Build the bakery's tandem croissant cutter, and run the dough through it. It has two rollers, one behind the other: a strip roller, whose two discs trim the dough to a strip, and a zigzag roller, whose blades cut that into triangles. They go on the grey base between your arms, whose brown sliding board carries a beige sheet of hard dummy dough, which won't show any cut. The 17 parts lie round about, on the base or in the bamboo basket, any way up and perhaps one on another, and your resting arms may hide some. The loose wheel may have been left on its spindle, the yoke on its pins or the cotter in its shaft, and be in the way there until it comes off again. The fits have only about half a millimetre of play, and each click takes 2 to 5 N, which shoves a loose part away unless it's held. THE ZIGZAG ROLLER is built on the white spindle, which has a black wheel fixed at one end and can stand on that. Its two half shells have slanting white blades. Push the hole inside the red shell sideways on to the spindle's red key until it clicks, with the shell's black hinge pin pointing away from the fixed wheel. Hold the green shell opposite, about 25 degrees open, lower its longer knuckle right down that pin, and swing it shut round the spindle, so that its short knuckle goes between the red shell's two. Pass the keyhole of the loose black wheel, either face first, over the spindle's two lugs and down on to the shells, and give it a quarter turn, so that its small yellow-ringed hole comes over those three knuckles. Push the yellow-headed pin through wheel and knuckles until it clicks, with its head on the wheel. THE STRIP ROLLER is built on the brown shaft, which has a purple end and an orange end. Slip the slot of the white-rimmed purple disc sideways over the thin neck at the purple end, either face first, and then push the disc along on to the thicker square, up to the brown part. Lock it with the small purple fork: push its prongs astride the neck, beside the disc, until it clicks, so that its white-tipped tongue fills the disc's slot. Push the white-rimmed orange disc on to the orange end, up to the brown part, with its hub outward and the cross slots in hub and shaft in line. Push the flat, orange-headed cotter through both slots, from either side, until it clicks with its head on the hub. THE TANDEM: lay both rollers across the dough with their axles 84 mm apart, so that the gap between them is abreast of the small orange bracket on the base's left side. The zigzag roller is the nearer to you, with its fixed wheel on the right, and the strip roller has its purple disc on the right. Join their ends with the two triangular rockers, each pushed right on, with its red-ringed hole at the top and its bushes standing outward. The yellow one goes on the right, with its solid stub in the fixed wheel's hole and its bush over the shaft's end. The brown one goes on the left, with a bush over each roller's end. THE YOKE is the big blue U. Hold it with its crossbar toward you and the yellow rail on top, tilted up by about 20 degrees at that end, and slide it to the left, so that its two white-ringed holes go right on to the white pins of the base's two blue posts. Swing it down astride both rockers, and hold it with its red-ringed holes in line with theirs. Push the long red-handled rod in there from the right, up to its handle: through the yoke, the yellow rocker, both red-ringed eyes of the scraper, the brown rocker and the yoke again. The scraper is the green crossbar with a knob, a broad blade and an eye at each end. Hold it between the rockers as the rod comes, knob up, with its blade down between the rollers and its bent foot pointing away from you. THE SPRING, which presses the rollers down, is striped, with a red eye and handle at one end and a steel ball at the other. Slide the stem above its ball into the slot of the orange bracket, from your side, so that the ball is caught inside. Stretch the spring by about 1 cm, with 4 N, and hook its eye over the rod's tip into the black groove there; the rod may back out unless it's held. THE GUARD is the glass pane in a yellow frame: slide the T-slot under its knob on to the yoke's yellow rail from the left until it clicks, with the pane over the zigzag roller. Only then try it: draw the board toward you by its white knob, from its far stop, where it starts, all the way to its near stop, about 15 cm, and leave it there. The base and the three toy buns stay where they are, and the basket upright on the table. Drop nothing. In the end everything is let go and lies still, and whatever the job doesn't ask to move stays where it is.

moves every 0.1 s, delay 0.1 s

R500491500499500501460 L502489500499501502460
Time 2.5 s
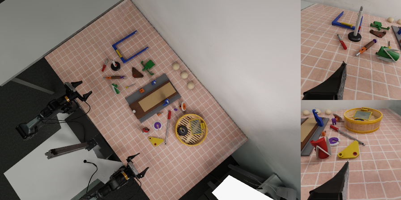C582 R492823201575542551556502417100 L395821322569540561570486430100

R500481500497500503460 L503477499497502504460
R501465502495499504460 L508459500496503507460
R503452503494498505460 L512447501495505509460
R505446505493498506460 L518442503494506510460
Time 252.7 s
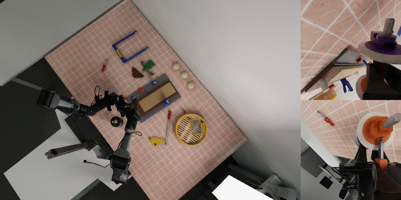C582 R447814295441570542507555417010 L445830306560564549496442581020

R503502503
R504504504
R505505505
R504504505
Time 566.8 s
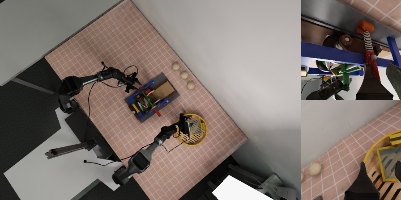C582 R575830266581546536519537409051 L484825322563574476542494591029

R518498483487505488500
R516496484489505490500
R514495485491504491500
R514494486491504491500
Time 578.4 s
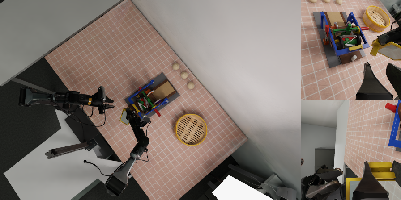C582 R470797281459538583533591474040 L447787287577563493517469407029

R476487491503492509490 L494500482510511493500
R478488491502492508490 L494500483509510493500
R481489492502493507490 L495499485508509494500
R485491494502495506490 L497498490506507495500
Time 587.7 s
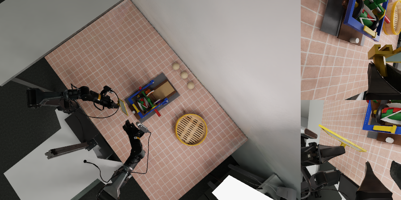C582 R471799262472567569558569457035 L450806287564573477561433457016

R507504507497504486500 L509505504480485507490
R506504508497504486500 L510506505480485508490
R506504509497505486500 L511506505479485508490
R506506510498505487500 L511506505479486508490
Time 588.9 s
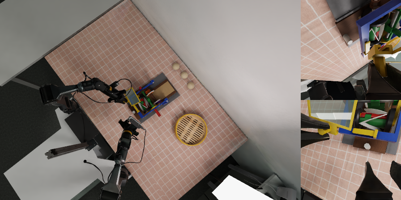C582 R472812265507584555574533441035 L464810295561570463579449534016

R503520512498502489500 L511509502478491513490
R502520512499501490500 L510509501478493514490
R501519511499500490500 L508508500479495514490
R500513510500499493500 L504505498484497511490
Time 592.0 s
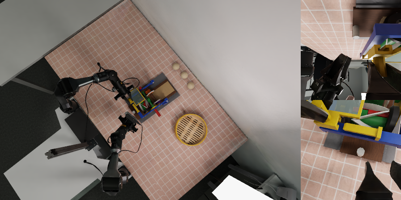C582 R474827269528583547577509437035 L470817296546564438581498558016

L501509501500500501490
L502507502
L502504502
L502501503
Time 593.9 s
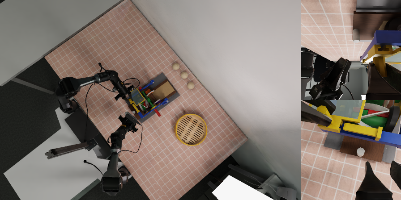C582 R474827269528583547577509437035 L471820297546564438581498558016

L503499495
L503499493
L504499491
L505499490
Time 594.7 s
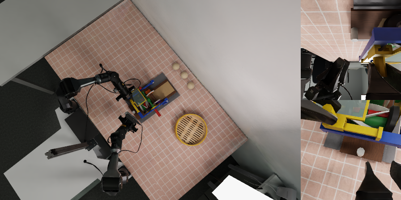C582 R474827269528583547577509437035 L472820295546564439581497558016

L502499493
L501499493
L501499493
L501499493
L501500494
L501500494
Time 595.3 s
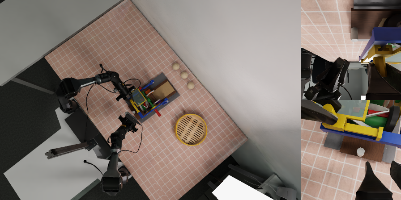C582 R474827269528583547577509437035 L472820295546565439581497558016

L501500495
L501500495
L501500495
L501500495
L501500495
L501500495
L501500495
L501500495
L499500497
L497500499500500500490
L496500502
L496500502
L494500503
L493500505
L494500505
L494500505
L494500505
L494500505
L494500505
L494500504
L495500502
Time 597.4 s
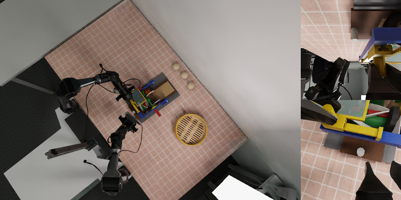C582 R474827269528583547577509437035 L472820296546564439581497558016

L496500502
L497500500
hold
hold
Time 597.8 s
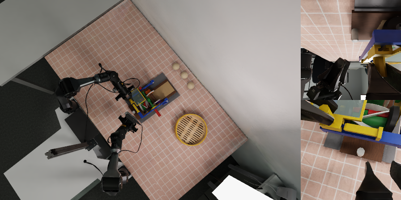C582 R474827269528583547577509437035 L471820296546564439581497559016

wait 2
L500500499
L500500498
L501500497
L501500496
L501500497
L501500498
L502499498
L502500498
L502500498
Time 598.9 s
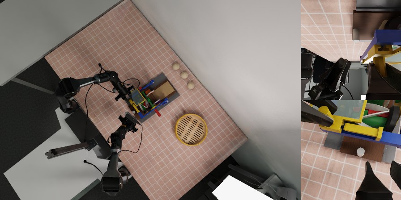C582 R474827269528583547577509437035 L471820296546564439581498558016

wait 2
L502500502
L501500502
L501500502
L501500502
L501500501
hold
L501500500
L502499498
L503499497
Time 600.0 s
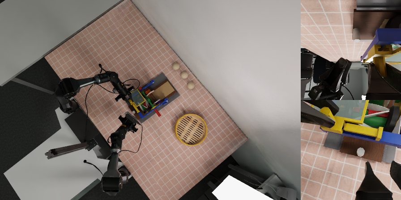C582 R474827269528583547577509437035 L471820295546565439581498558016

L503499496
L503499496
L504500495
L504499495
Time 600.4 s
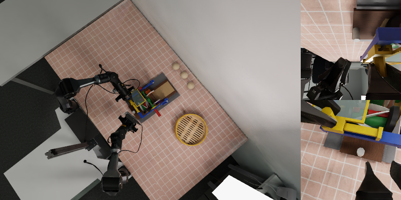C582 R474827269528583547577509437035 L471820294546565439581498559016

L504499495
L504500496
L503500497
L503499497
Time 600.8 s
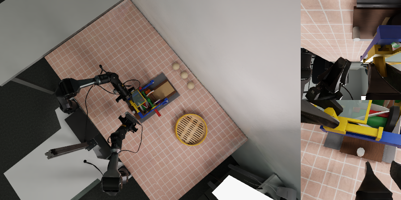C582 R474827269528583547577509437035 L472820294546565440581497559016

L503500497
L503500497
L502500498
L502500499
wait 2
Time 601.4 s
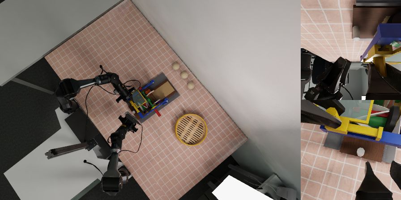C582 R474827269528583547577509437035 L473820293546565440581497558016

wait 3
L502500498
L505500496
L508499492
L510500488
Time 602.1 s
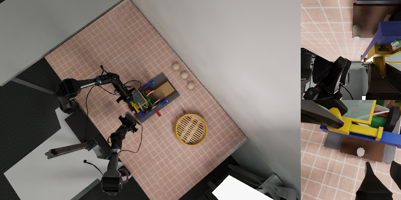C582 R474827269528583547577509437035 L473820292545565439582497558016

L511499487
L512499485
L509499490
L509500489
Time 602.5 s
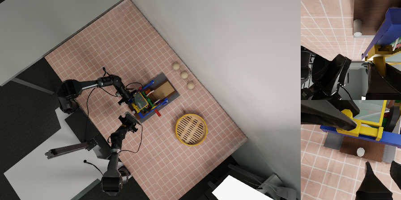C582 R474827269528583547577509437035 L476820288545565439581499558016

L508499490
L508499490
L506499492
L506499493
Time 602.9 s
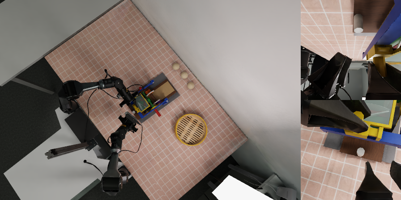C582 R474827269528583547577509437035 L478820285545565439581498558016

L506500493
L505499494
L505499494
L506499493
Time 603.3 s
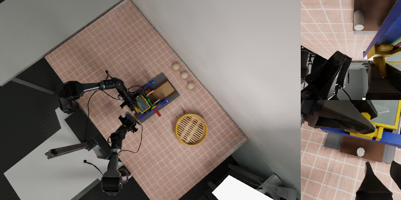C582 R474827269528583547577509437035 L480820284545565439581499558016

L505500494
L503500497
L502500498
L502500498
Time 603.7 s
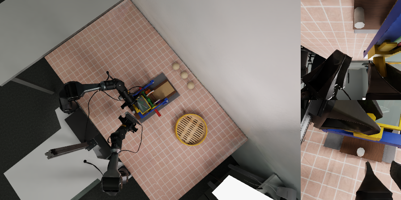C582 R474827269528583547577509437035 L480820282545565438581499558016

L502500499
L502499499
L501500499
L501500499
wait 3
L500500500
L499500502
L500500501501500500518
L500500501501500500518
L499500501500500500513
L496500503
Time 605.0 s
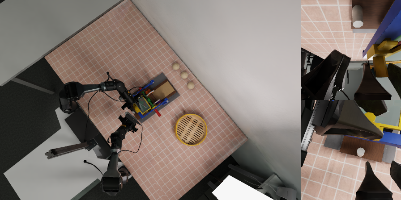C582 R474827269528583547577509437035 L482820282546565440581497559032

L495500504
L496499504
L496499501
L496500501
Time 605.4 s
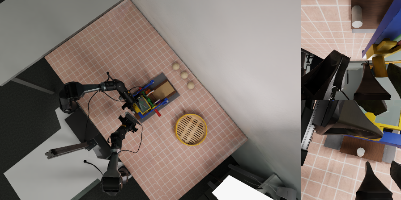C582 R474827269528583547577509437035 L481820282546565440581497559032

L497500500
hold
hold
hold
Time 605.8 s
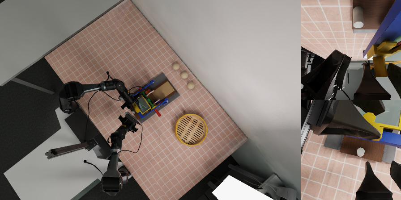C582 R474827269528583547577509437035 L481820282545565439581498558032

hold
R499502501499502500500 L494492507
R498504503498504499500 L489485515
R498506504498506499500 L492480527504497498500
R499507504497507498500 L496479535507494497500
R500505502498506498500 L500485528507495497500
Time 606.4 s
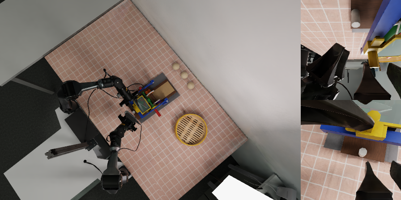C582 R473829271530584545575509435035 L478816288547565440581496559032

R500505503498506498500 L507485530509492496500
R500505503498507497500 L513485534511490495500
R500505503498507497500 L516484535512489494500
R500505504498507496500 L517482540512487492500
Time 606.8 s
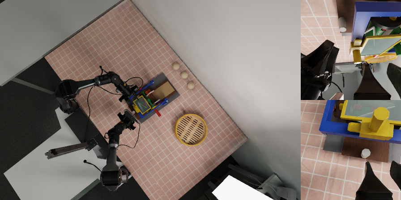C582 R472831273534584543571507430035 L479812297552569449577488563032

R501505504499507496500 L516479543513486491500
R501504504499507496500 L516478542513487491500
R501503504500507496500 L515475542513487491500
R500502504500507496500 L514473543513487490500
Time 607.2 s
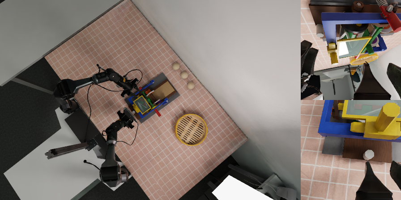C582 R471833275539583540567504426035 L483807308562570465567475569032

R500502504500507496500 L513472542512487490500
R501502503500506496500 L511471540512488490500
R502501502500505496500 L509471537511489490500
R502500501500504497500 L508473532509490491500
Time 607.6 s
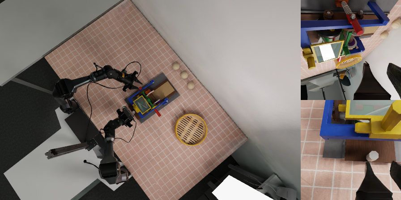C582 R470834277544582538563502422035 L486801320571568481557461573032

R502499501500504497500 L507476527508491492500
R502499500500503497500 L506480521507493493500
R502499500500503497500 L505481518506494494500
R502499500500502498500 L505482517505495494500
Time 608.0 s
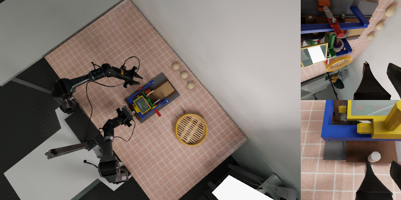C582 R470835278546580537561502420035 L487797327575565490550454573032

R502499500500502498500 L504482515505495495500
R502499499500502498500 L504483514505495495500
R502499499500503498500 L504483513504495495500
R503499499500503498500 L504483514504496494500
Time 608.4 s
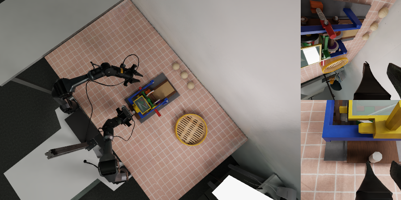C582 R469835278547580537560502420035 L488795330577564494547451573032

R503499499500502498500 L504483513504496494500
R503499499 L504485511504496495500
R502499499 L504486508503497496500
L504488506503498496500
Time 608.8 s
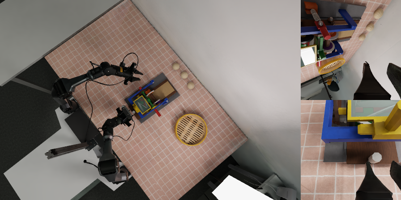C582 R470835278549579537559502419035 L488793332578563497544449574032

L503489506503498496500
L503490505502498497500
L503490505502498497500
L503492504502498497500
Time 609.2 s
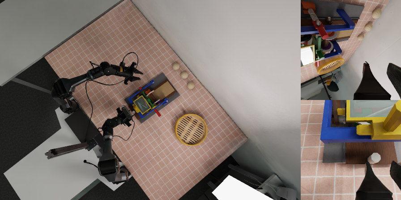C582 R470835278549579536558501419035 L488792333579562498543447573032

L502495503
L501497502
hold
hold
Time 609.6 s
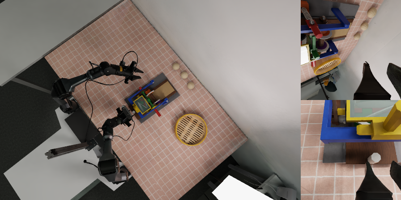C582 R470835278549579536558501419035 L489790334580560501540445573032

hold
R504506502
R507511505
R507512505
R507512506
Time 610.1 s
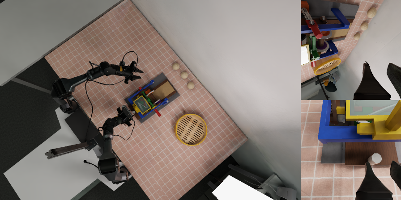C582 R471837278550579536558500419035 L489790334580560501540445573032

R506510506
R505509506501500500500
R504507505
R504506505
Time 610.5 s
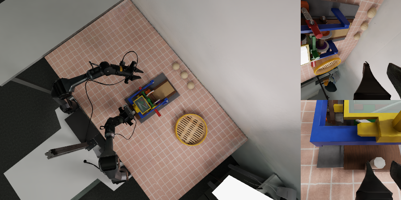C582 R473840280551578535558499418035 L489790334580560501540445573032

R504506505
R504507505
R503506505
R502504504501499502494
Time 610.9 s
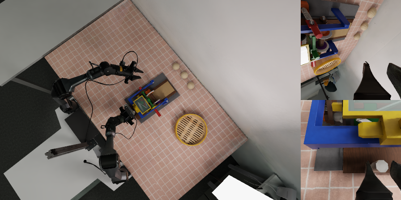C582 R474842280552578535558499418035 L489790334580560501540445573032

R501502503501499502494
R500501503501499502489
R500501502501499501489
R500501502501499501489
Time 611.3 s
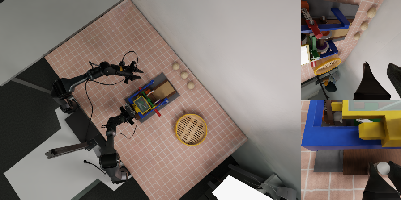C582 R475843281551578536558500418023 L489790334580560501540445573032

R500501501500500501489
R500501501500500501491
R500501501500500501494
R500501501500500501494
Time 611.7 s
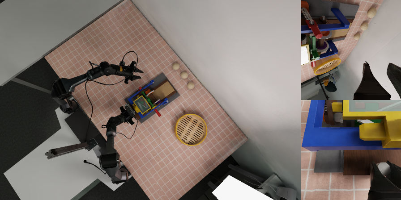C582 R475843281551578536558500419018 L489790334580560501540445573032

R500500501500500501504
hold
hold
hold
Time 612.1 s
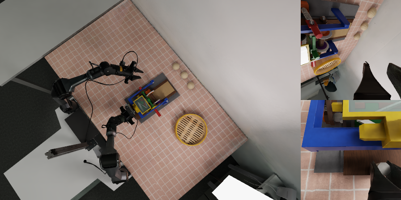C582 R475843281551579536558500418018 L489790334580560501540445573032

hold
R494500495
R487501490
R480501486499500503500
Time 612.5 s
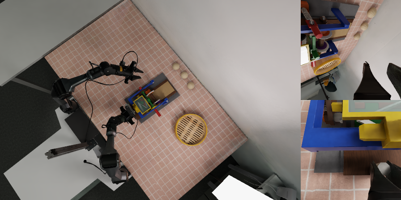C582 R475843281550579536558500418018 L489790334580560501540445573032

R475501482497499505500
R472502480494499508500
R470502478493500511500
R469502478491500512500
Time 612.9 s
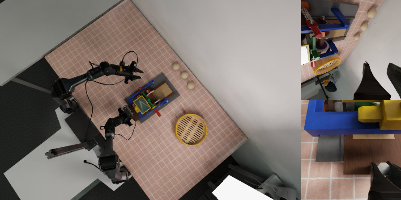C582 R470843278546582534558501419018 L489790334580560501540445573032

R469502478491500513500
R469502478491500513500
R469502477491500513500
R468502477490500513500
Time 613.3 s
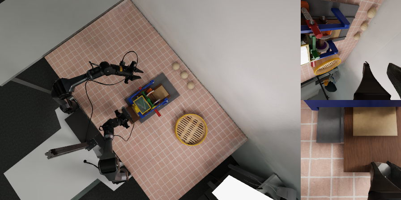C582 R463843273535590526559500419018 L489790334580560501540445573032

R468501477490501514500
R468501477490501514500
R468501477490501514500
R469501477490501513500
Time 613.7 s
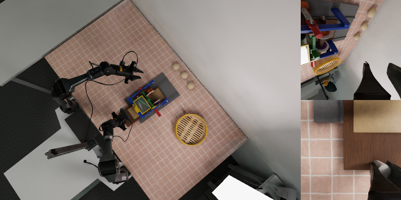C582 R456843267523596518559500419018 L489790334580560501540445573032

R471501479491501512500
R475501482493501510500
R478501484494501508500
R480501485495501506500
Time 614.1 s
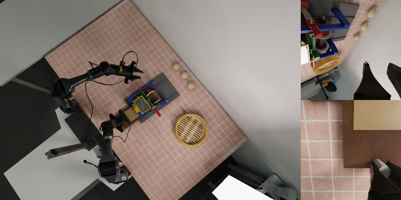C582 R450843263514599510559500419018 L489790334580560501540445573032

R481501486496501506500
R482501487496501505500
R482501487497501504500
R482501486497501503500
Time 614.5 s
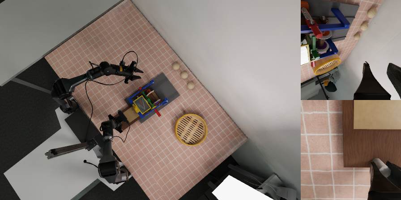C582 R448843262510599508559500419018 L489790334580560501540445573032

R481501485497501503500
R484501486497501503500
R486501488498501502500
R488501489498501502500
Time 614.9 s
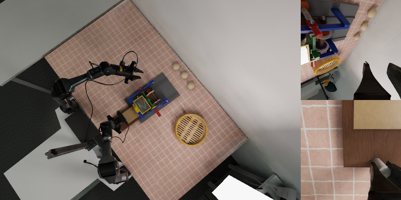C582 R446843260509599507559500419018 L489790334580560501540445573032

R489501490498501502500
R490501491498501502500
R490501491498501502500
R491501492
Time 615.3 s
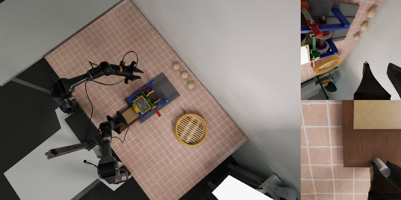C582 R445843260509599507559500419018 L489790334580560501540445573032

R494501494
R497501496
R498501497
R498501498
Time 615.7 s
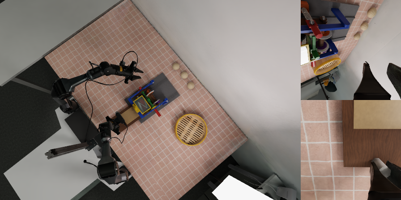C582 R443843259508599506559500419018 L489790334580560501540445573032

R498501498
R498500499
R498500499
R498501499
R498501499
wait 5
R499500499500500500490
hold
R499500499500500500523
R499500499500500500523
